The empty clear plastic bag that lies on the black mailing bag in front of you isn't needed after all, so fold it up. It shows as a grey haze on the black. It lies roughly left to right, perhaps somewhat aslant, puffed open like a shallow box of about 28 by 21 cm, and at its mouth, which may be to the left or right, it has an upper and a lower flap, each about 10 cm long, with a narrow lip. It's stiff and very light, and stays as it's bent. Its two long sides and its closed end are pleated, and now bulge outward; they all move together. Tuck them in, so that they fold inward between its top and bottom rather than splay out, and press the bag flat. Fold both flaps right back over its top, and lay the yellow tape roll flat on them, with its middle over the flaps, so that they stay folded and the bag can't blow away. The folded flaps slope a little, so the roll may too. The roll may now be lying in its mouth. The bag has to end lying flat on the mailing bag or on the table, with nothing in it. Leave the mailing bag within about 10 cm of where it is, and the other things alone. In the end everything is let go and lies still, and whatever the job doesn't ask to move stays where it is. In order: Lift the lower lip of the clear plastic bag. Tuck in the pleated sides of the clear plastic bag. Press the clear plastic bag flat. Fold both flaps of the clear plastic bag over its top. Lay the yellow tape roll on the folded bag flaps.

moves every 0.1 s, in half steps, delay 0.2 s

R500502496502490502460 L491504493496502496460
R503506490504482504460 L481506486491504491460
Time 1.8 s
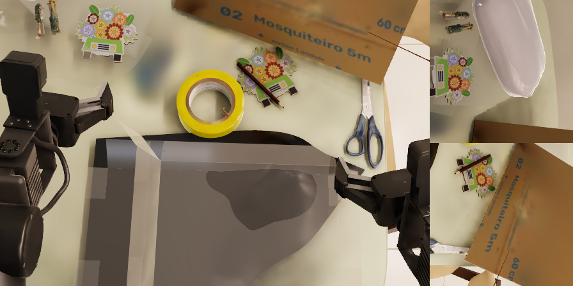C576 R557693299484559579598501519107e574647172 L446688326511555583599502485107e434657198

R514518479505466506460e591468493 L454512472481508484460
R513522469507452509460e612458499 L441516463476510478460e427482508
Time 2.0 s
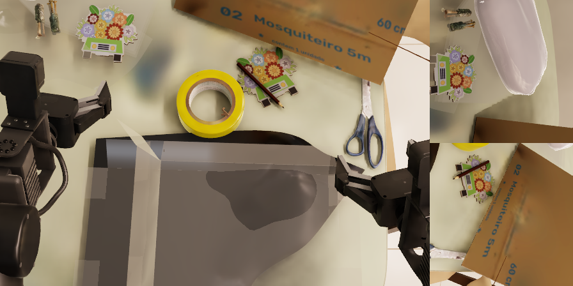C576 R556692299478557579597503525080e578646172 L445689324515557581599497483078e433657198

R526532458511436509460 L428520448468512471464e413476511
R524536452513424513460 L429530432461516467476
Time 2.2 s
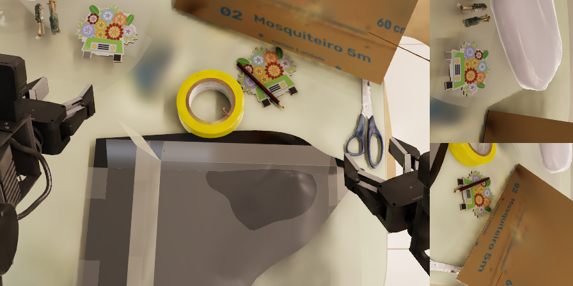C576 R556693296461552576590506543056e588642172 L441691320525562574597486479054e427655198

R534542451513422511460 L450534422457516464491
R532536456515422513473 L473536413457516462500
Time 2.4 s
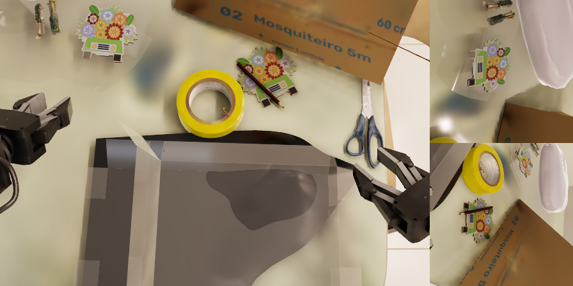C576 R556696290437545563573508567027e597639176 L436695312539568562592469476032e419653200

R532544448515430515490 L486538408455518460500
R535548443513436513500 L488542405453520460500
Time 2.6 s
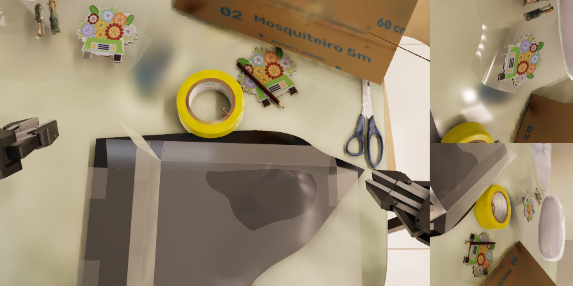C576 R558699284418537543549507587000e603640184 L434698303553570548584452476030e412650201

R531548442509448511500 L492544405453520462500
R528542454509462509500 L494544405453520462500
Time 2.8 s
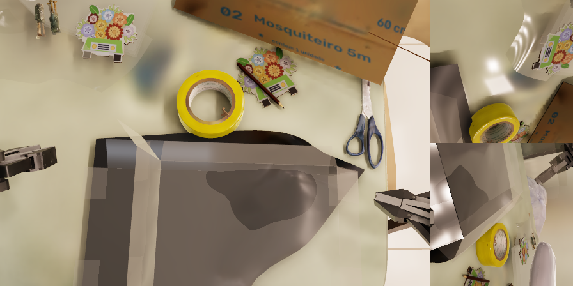C576 R562704275407531523525505597000e603643195 L434702293568566531573435479030e406646203

R517532469505476506500 L495538417459516466500e445454540
R511520485504486504500 L492534431466514473500e458462543
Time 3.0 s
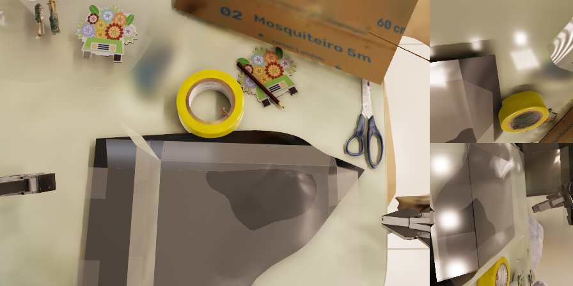C576 R565708269404527509510502600000e601646203 L435706283580559515560422486030e399642206

R506506497504494502500 L490524451477512484500
R500502504e511492515 L493518469485508491500
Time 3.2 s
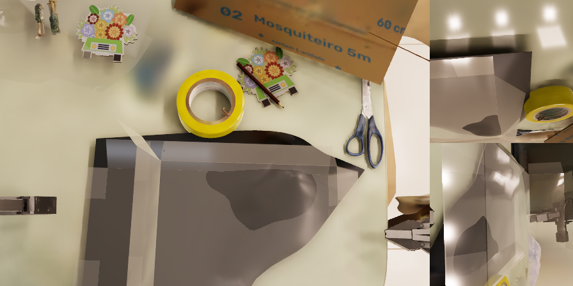C576 R566711267403525503503501600000e599648209 L435709275586550504550414494030e395639210

Re515490507 L497506488492504495500
R502504494 L496504498
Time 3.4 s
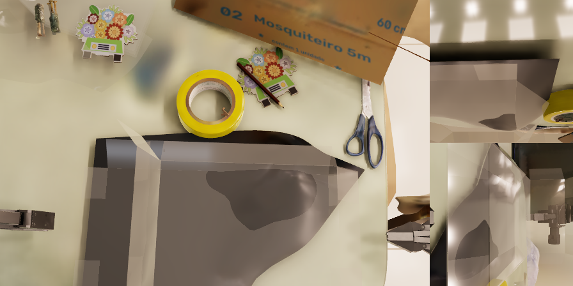C576 R566710268403524505505500600000e599647211 L434711272588547499547412497030e394637212

hold
hold
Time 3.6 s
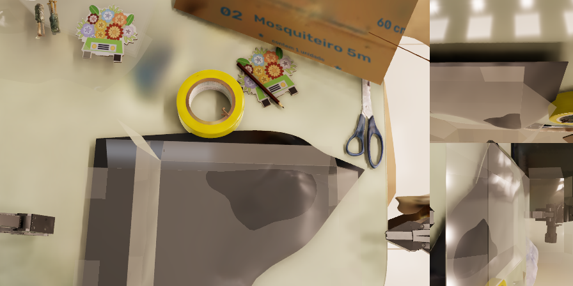C576 R566711267403525503503500600000e600647211 L434711271589547498546411498030e394637213

hold
hold
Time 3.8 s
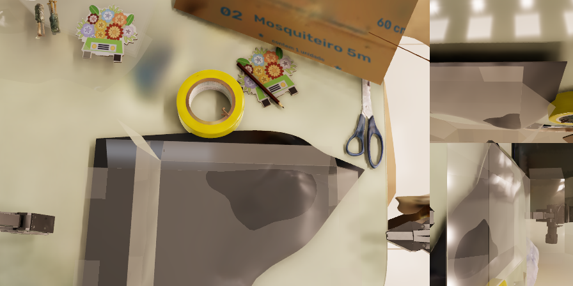C576 R566711267403525503503500600000e600647212 L434711272588547498547411498030e394637214

hold
hold
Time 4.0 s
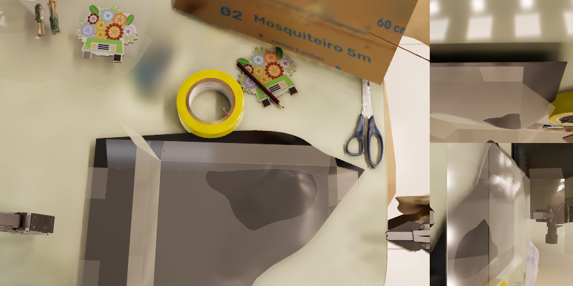C576 R566711267403525503503500600000e600647212 L434711272588547498547412498030e394637214

hold
R500500500498498498500 L508512499
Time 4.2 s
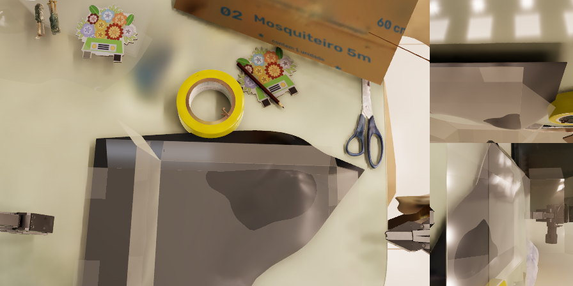C576 R566711267403525503503500600000e600647212 L434711272588547498547412498030e394637214

L518522498
L536532497
L548536498
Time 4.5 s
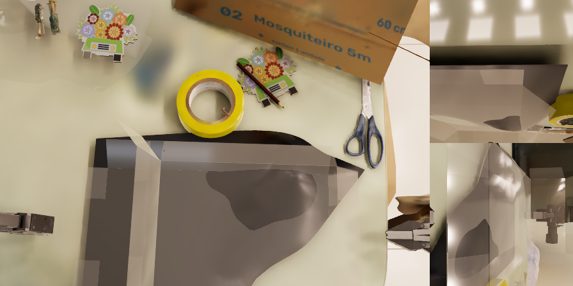C576 R566711267403526503503500600000e600647212 L435713271588547498547412498030e395638214

R480502500 L550524498
R460504501e511494491 L548510500
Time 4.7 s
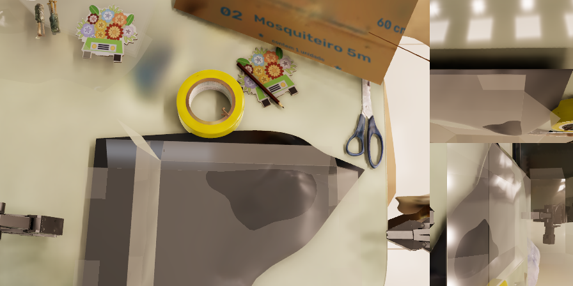C576 R566711267403526503503501600000e600647211 L439717271588547497547412498030e398640214

R452502496e511492489 L540502499
R457502490 L536498497
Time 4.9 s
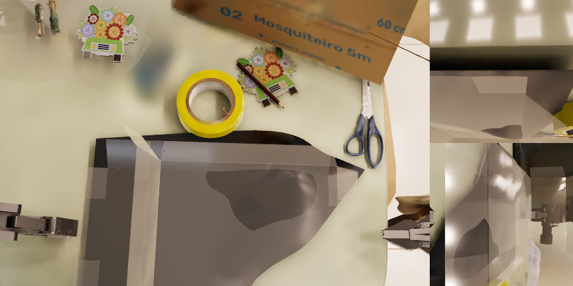C576 R562711268403525504504500600000e601646211 L443719271588548497548412498030e400642214

R474500494 L522498498
R492500497 L510498499
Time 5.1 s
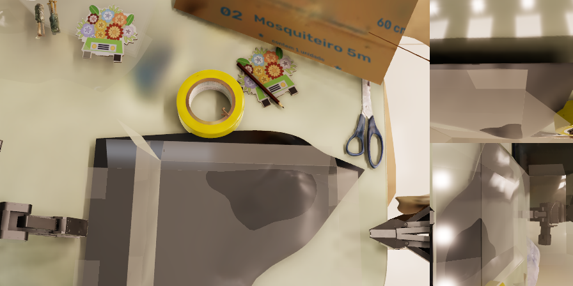C576 R558711267403526503503501600000e602646209 L447719271588548497548412498030e401643213

hold
hold
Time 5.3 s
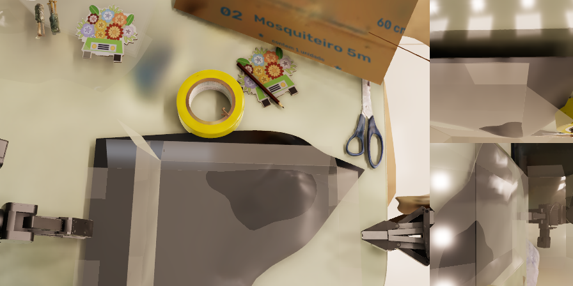C576 R557711267403525502503501600000e602646209 L448719271588547497547412498030e401643213

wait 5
L504502500502498498469
L506502502502498498469
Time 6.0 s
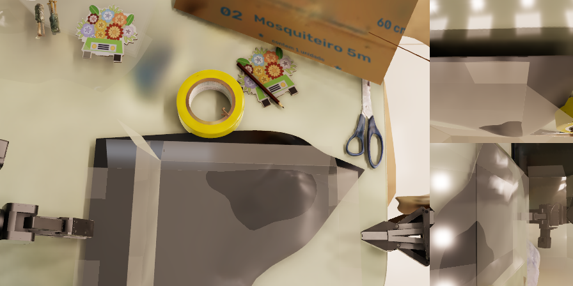C576 R557712267403526502503501600000e602646209 L448718271588547498547412498030e402644213

L504502500500498500482
hold
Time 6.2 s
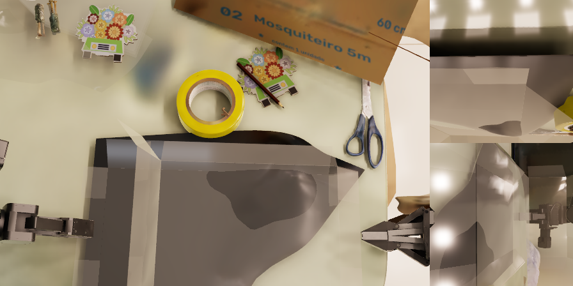C576 R557712267403526502503501600000e602646209 L449719271589546499546411498002e402644212

R490494501500502498500
R478488502500502494500
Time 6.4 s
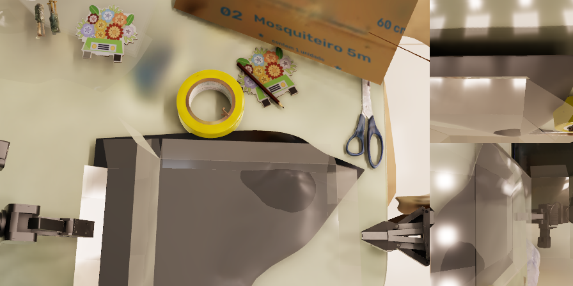C576 R557712267403526502503501600000e602645208 L449719271589547499547411498002e402644212

R474484496501498488500
R474480496499498486500
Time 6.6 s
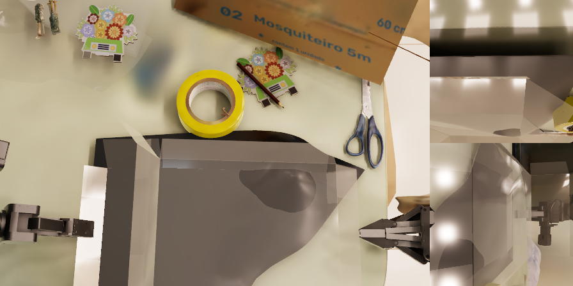C576 R554711268404528504504501600000e604644206 L449719271589547499547411498002e402644212

R472482496499498486500
R468486493499498486500
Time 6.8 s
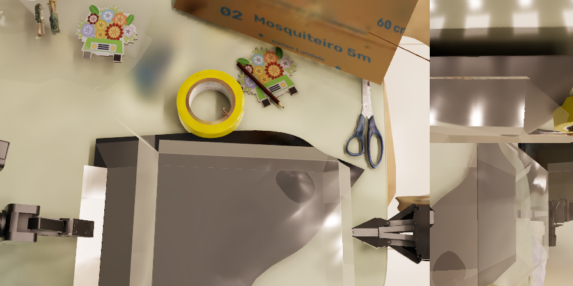C576 R552709268406533503504501600000e607641204 L449719271589547499547411498002e402644212

R468490493499500486500 Le490492503
R468494495501500484500 Le490492505
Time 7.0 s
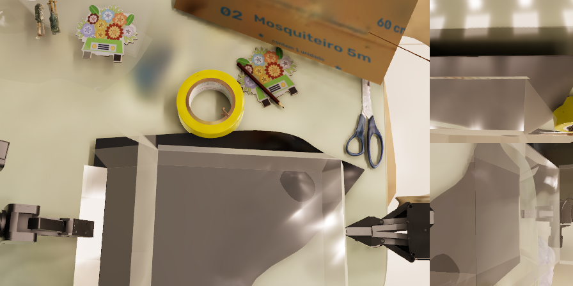C576 R549708268408538503504501600000e610639201 L449719271589547499547411498002e402644212

R472500496499498486500 L492502499
R474502498499498486500
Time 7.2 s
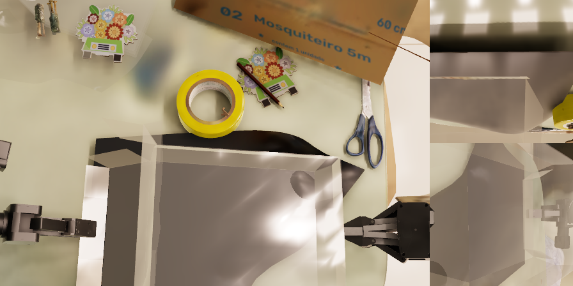C576 R545708268410544504504500600000e612637200 L449719271589546499546411499002e401643212

R486502499501500492500
R494496496
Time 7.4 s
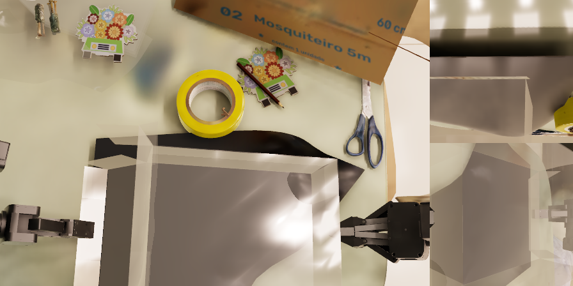C576 R543708268413549503504501600000e613636199 L449719271588547499547412499002e401643212

hold
hold
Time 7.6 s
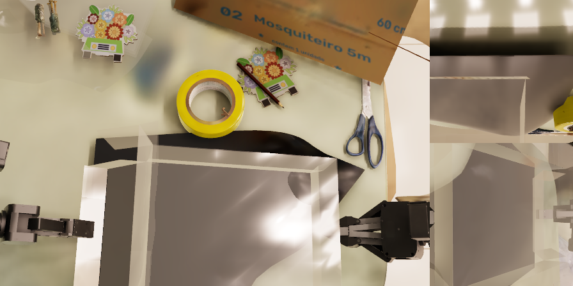C576 R542708268413550503504500600000e613635199 L449719271589546499546411498002e401643212

hold
hold
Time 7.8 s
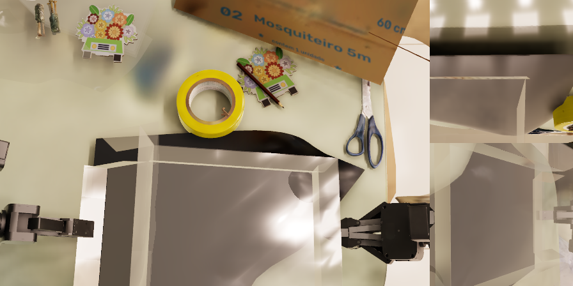C576 R542708268413550503504500600000e613635199 L449719271589546499546411498002e401643212

hold
hold
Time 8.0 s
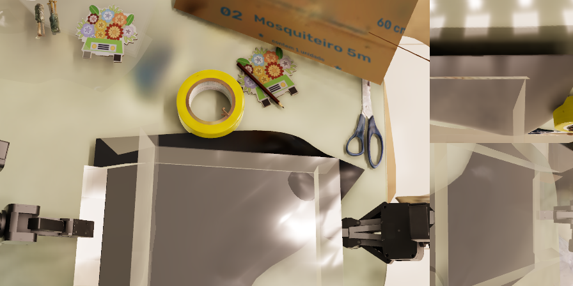C576 R542708268413550503504500600000e613635199 L449719271589546499546411498002e401643212

hold
hold
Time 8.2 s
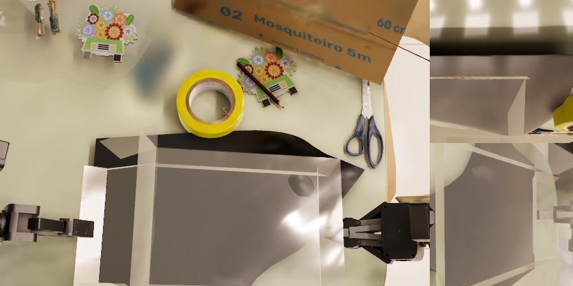C576 R542708268413549503504500600000e613635199 L449719271589546499546411498002e401643212

hold
hold
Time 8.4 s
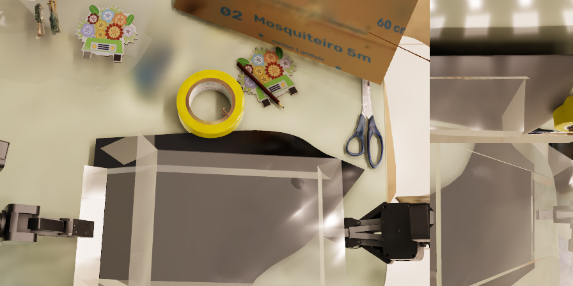C576 R542708268413549503504500600000e613635199 L449719271589546499546411498002e401643212

hold
hold
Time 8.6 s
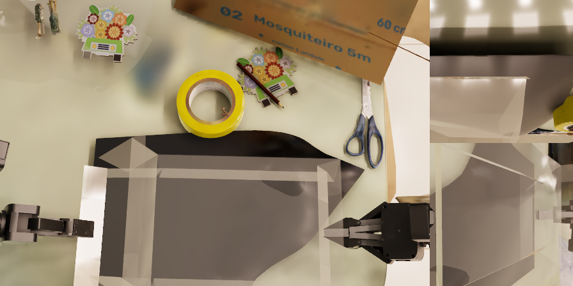C576 R542708268413549503504500600000e613635199 L449719271589546499546411498002e401643212

R514496501
R528490502500498500500 L498500500500502500498
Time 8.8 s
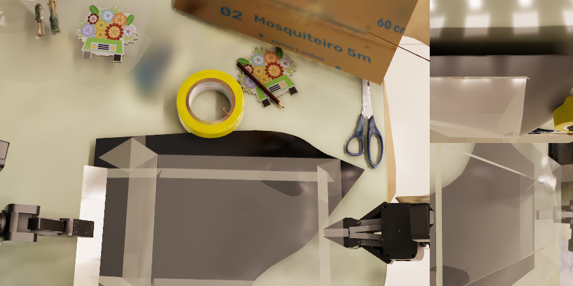C576 R542708268413549503504500600000e614635199 L449719271589546499546411498002e401643212

R542482503 L498488500
R548476504498498498500 L500474500
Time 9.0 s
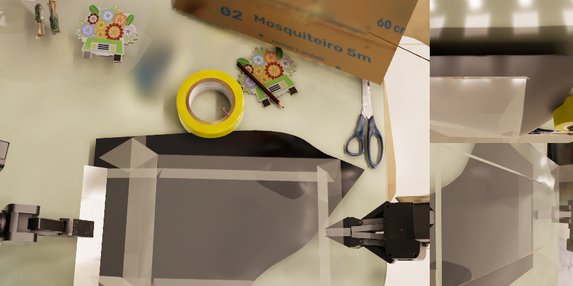C576 R545706268413549503503500600000e615634199 L449719271589546499546411498002e401643213

R532458503499498494500 L502464500
R512440501501500490500 L504464496
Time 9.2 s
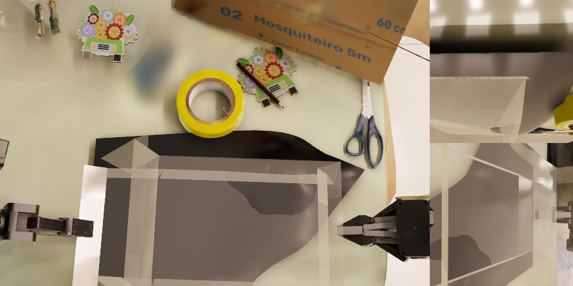C576 R549704268413549502503501600000e617631199 L449716271588547498547411498002e400642212

R494432500501498488500 L508464497
R484432497499498488500 L510464497e485488489
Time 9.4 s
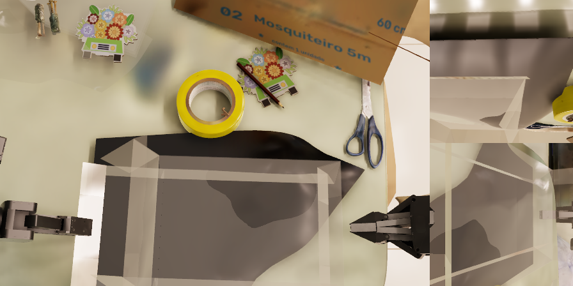C576 R551698269415552503503500600000e621626199 L449712271588547498547412498002e399642211

R461450505499498486500 L512468499e485488493
R445472511499498486500 L508474495
